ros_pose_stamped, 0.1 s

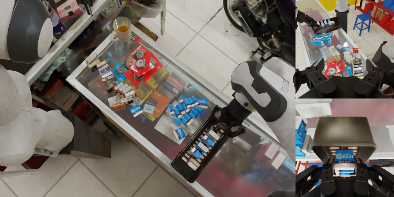R 381 -113 81, -73 4 -68, -5 -100 0, 38. L 417 411 313, -40 -67 -63, -86 51 0, 85. Camera 131 8 968, 21 17 -96, 63 -78 0
right_pose: {position: {x: 0.3814, y: -0.1125, z: 0.0808}, orientation: {x: -0.917, y: 0.026, z: 0.398, w: 0.009}}
right_gripper: {position: 0.0377}
left_pose: {position: {x: 0.4169, y: 0.4113, z: 0.3125}, orientation: {x: 0.446, y: -0.785, z: 0.212, w: 0.375}}
left_gripper: {position: 0.0849}

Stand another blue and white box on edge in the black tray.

right_pose: {position: {x: 0.3889, y: -0.1105, z: 0.0742}, orientation: {x: -0.922, y: 0.025, z: 0.385, w: 0.010}}
right_gripper: {position: 0.0578}
left_pose: {position: {x: 0.4171, y: 0.4113, z: 0.3125}, orientation: {x: 0.446, y: -0.785, z: 0.212, w: 0.375}}
